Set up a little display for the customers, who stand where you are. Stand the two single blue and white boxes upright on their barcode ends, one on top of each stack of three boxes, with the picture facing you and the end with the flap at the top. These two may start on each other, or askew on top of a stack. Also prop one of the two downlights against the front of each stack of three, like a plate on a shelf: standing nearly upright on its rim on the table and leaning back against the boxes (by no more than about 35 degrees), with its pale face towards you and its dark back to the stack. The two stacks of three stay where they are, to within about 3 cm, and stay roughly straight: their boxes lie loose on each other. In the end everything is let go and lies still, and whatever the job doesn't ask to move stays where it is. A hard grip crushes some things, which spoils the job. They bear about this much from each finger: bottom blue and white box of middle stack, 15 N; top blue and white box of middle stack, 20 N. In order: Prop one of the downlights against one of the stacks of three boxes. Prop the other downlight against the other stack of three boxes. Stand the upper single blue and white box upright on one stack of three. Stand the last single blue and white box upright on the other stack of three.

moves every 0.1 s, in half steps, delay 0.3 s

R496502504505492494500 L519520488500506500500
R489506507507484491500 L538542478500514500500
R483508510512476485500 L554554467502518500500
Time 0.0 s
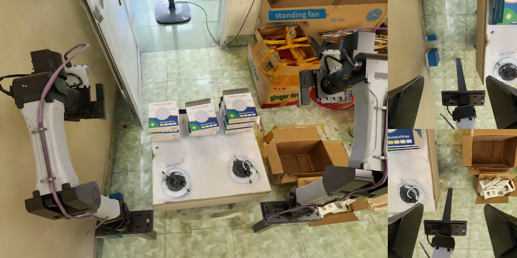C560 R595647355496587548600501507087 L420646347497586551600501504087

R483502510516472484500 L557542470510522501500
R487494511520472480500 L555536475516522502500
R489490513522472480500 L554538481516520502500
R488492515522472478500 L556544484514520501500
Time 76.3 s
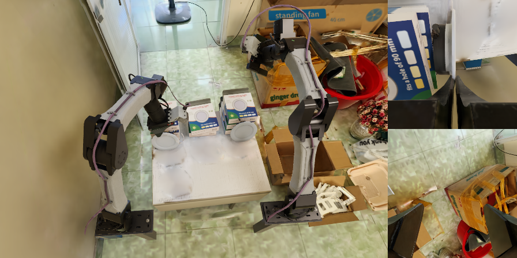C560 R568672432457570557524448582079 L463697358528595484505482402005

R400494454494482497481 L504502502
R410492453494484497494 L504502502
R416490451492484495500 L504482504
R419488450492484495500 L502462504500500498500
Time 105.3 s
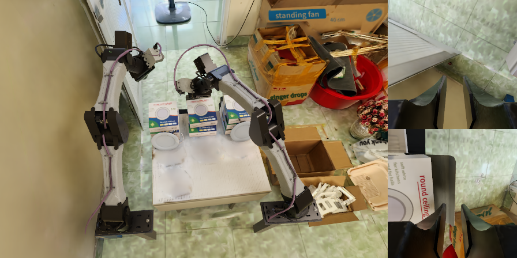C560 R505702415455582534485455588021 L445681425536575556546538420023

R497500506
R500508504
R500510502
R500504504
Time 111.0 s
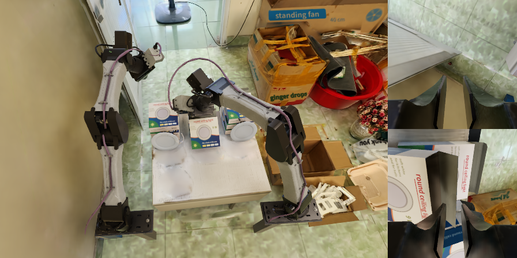C560 R509695385469590531487464592021 L445681425536575556546538420023

R502518496495502493500
R502518496495502493500
R502518496495502493500
R502516498494502495500
R500510498
hold
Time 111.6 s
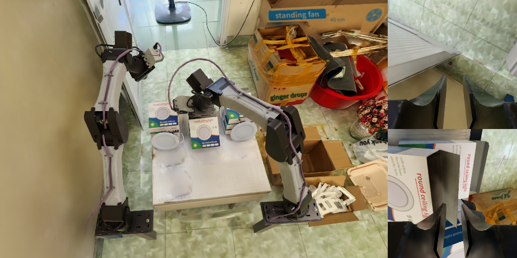C560 R510695385470590531487464593021 L445681425536575556546538420023

hold
hold
hold
hold
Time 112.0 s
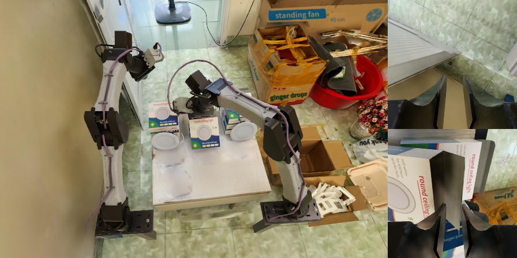C560 R510698384472592529487467593021 L445681425536575556546538420023

hold
hold
hold
hold
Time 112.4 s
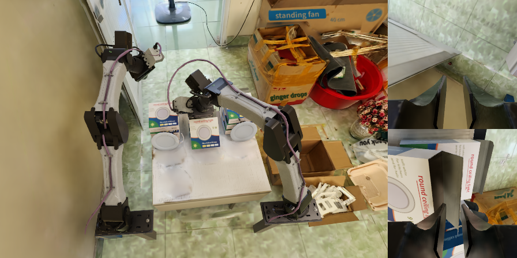C560 R510697384472591529488466593021 L445681425536575556546538420023

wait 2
R498494502504502498506
R496490504510502499506
R495486506514504499500
R493482509516506500500
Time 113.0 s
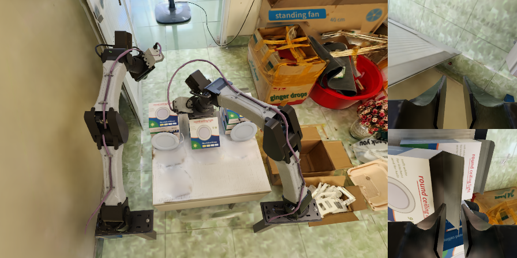C560 R510697384472592529487467594021 L445681425536575556546538420023

R497484510514506501500
R499486510512504501500
R501488508510502503500
R501488506508502503500
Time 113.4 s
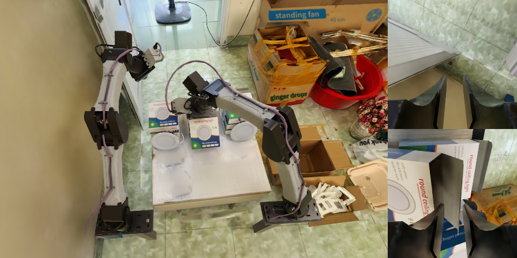C560 R509697384474591532488464592027 L445681425536575556546538420023

R500490504508502503500
R502490504506502503500
R500490504506500505500
R500490504506500505500
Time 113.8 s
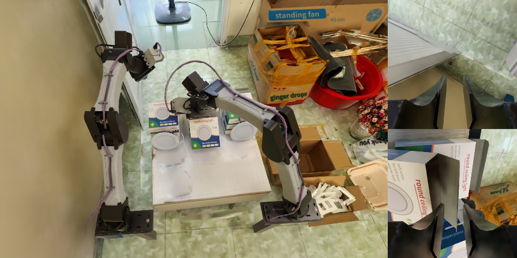C560 R509696385475591534488462592027 L445681425536575556546538420023

R500490504506500505500
R500490502506500503500
R500490502506500505500
R500490504506500505500
R500490502506500505500
R500490502506500503500
R500490502506500503500
R502490502506500503500
R502490502506500503500
R502490502506500503500
R502490502506500503500
R502490502506500503500
R500490502506500505500
R500484504506500505500
R498478504506500505500
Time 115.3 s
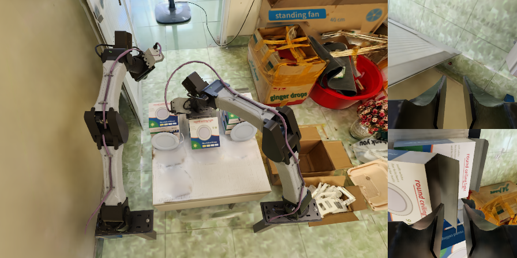C560 R509696385475591535489462592027 L445681425536575556546538420023

R498474504506500505500
R498476504506500505500
R498476504506500505500
R498474504508500505500
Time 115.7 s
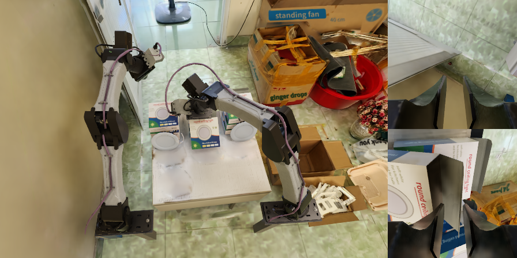C560 R509698385476591535489462592027 L445681425536575556546538420023

R498474504510500505500
R498474502510500505500
R498474502508500505500
R498474502506500505500
R498476502506500505500
R498476502506500505500
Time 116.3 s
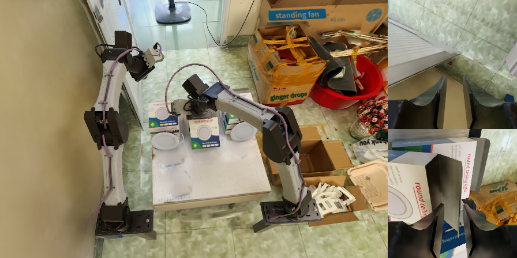C560 R509698385476590536489460591027 L445681425536575556546538420023

R498476502506500505500
R500476502506500505500
R500476500
R500480500
R498486502
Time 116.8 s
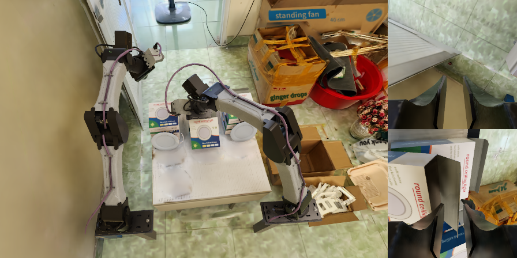C560 R509698385476590537489460591027 L445681425536575556546538420023

R498490500
R498490500
R498490500
R500490500
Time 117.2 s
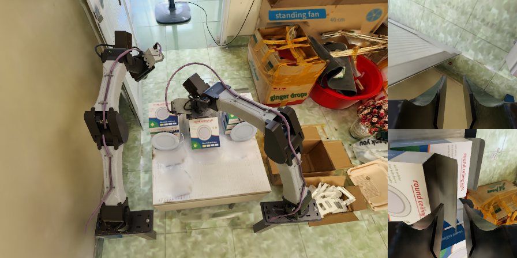C560 R509696385475589538490458590027 L445681425536575556546538420023

R500490500
R500490500
R500490500
R500490500
R500490502
R500492502
R500494502
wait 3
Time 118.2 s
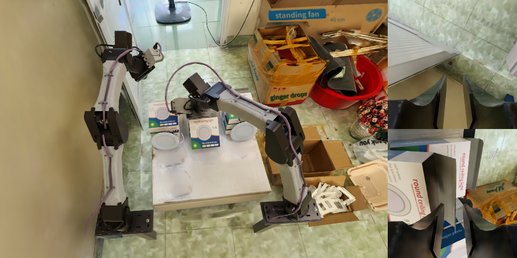C560 R509695385474588539490457590027 L445681425536575556546538420023

R500498500500500500478
R500498500500500500478
R500498500500500500488
hold
hold
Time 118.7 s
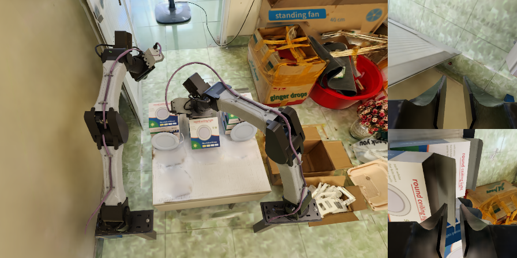C560 R509695385474588539490457590010 L445681425536575556546538420023

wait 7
R501492492516500502500
R502486482530500503500
R501478474544500504500
R490470479552498505500
R487466485558500508500
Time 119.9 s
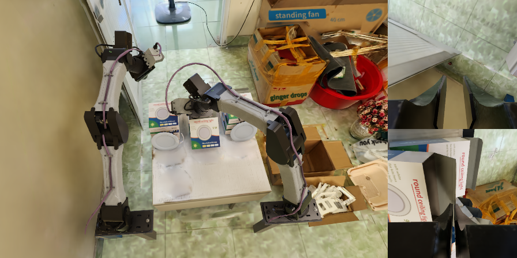C560 R510695384474587541490455589002 L445681425536575556546538420023

R489466487559500508500
R494462483559502508500
R494454477559502508500
R495452471558504508500
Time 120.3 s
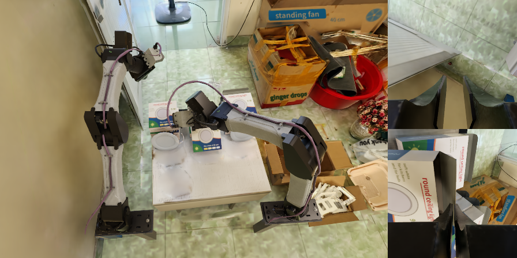C560 R511692376473576559489437577002 L445681425536575556546538420023

R497452468553504509500
R500454464547504509500
R502458462541506508500
R502458462533506507500
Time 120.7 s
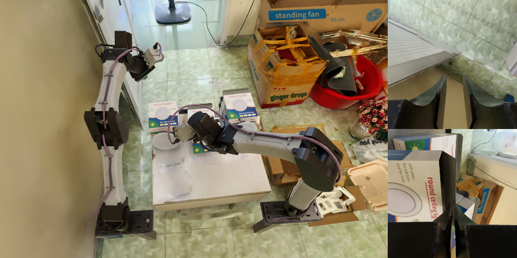C560 R511689369470561573489422561002 L445681425536575556546538420023

R504462464527506507500
R509452475519508506500
R510444485514508503500
R512428503510506501500
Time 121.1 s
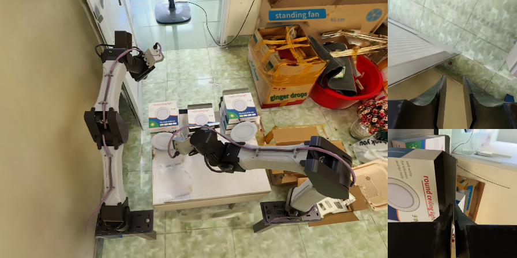C560 R510684360467545583490411544002 L445681425536575556546538420023

R511418515506506499500
R509404531504504496500
R512400541502504496500
R519404550501502492500
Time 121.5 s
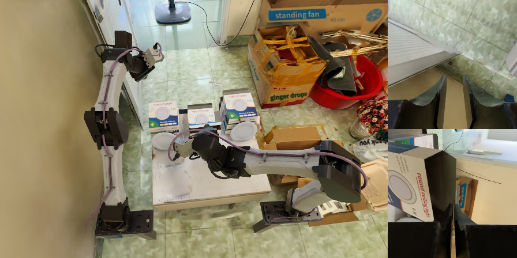C560 R511676356467539586493408539002 L445681425536575556546538420023

R517412550499500490500
R516422544497496490500
R516430542497494490500
R528448545495494489500
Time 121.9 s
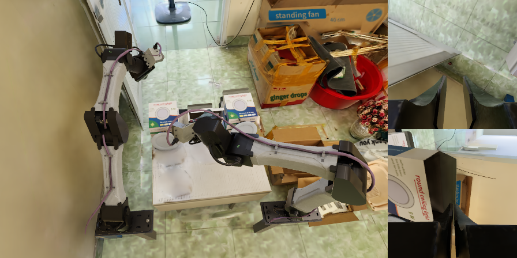C560 R512661361469536588498407537002 L445681425536575556546538420023

R536458546495492491500
R548474545495492493500
R554482546497492494500
R560490544496490496500
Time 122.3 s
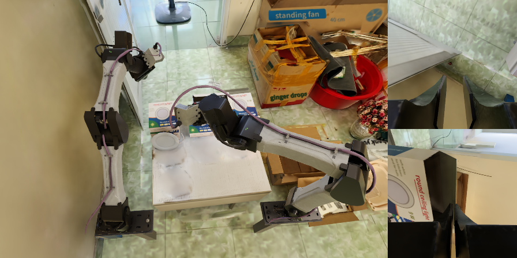C560 R516648368470536589497407537002 L445681425536575556546538420023

R562500544496490496500
R537510530496488496500
R535522530494488495500
R537528536494486495500
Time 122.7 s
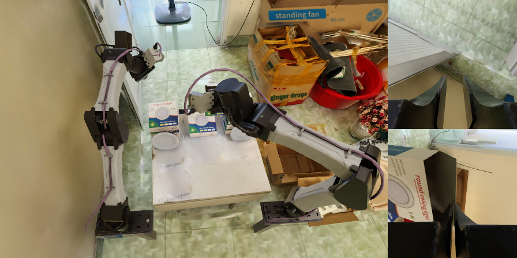C560 R527643376472538588496408538002 L445681425536575556546538420023

R527526529496488496500
R535516532498490496500
R527508529500488498500
R527508531500488500500
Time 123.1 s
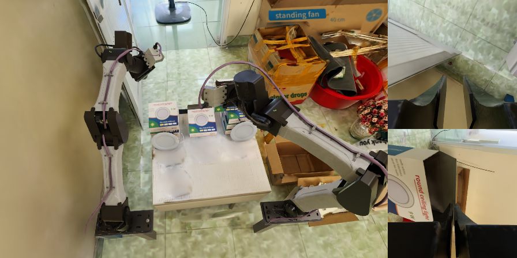C560 R538644382472540587496409540002 L445681425536575556546538420023

R519508526500490500500
R512508521500490500500
R506508519502488500500
R510508521502490500500
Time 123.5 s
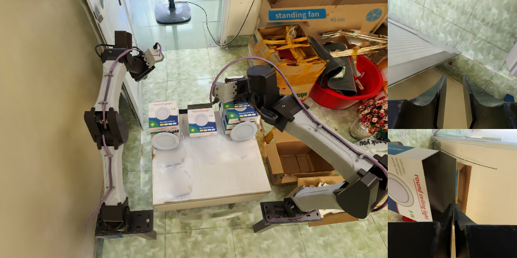C560 R546645385473541587495409542002 L445681425536575556546538420023

R510506521502492500500
R506502521504492500500
R504502519504492500500
R506502519504492500500
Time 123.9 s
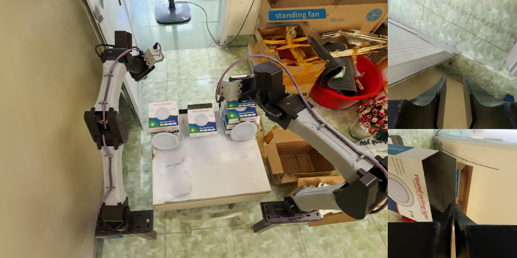C560 R549646387472543586494410543002 L445681425536575556546538420023

R506502521504494502500
R502502518504494502500
R496500516504492502500
R493500513504492500500
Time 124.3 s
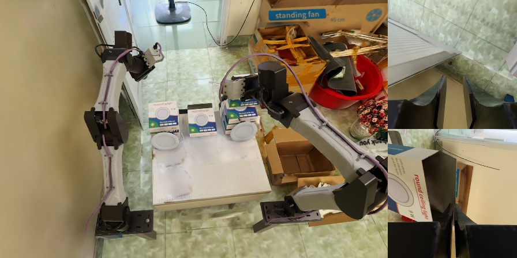C560 R552646389472543586494410543002 L445681425536575556546538420023

R491500513504494500500
R493500513504494500500
R493500511504494500500
R493500511504494500500
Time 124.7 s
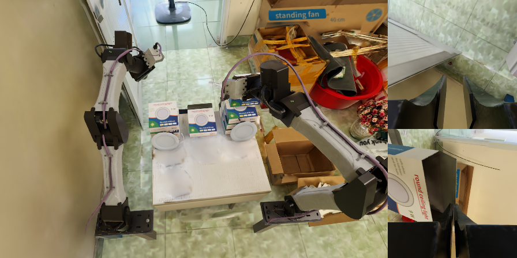C560 R552646389471543585494410543002 L445681425536575556546538420023

R493500511504494500500
R493500511504494500500
R493500511504494502500
R493500511504496502500
R495500510
R495502510
R495504508
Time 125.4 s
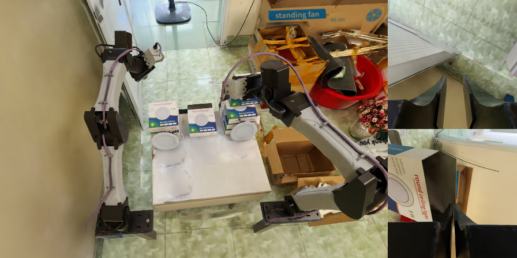C560 R552646390470543585493410543002 L445681425536575556546538420023

R495504508
R495504508
R495504508
R497504508
R497504508
R495504508
R495504508
R497504508
R497504508
R495504508
R495504508
R497504508
R497518506502502498500
R498528502502504498500
R498534500502506496500
R500524502502506498500
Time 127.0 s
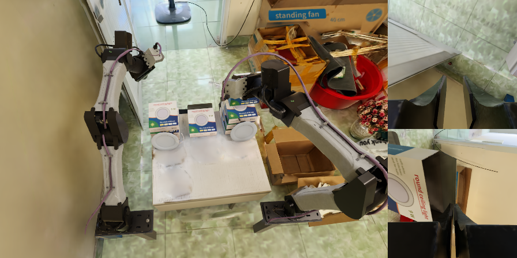C560 R552646390469542585493410542002 L445681425536575556546538420023

R500510502506506499500
R498504504508504501500
R498502502506504501500
R498502502506504501500
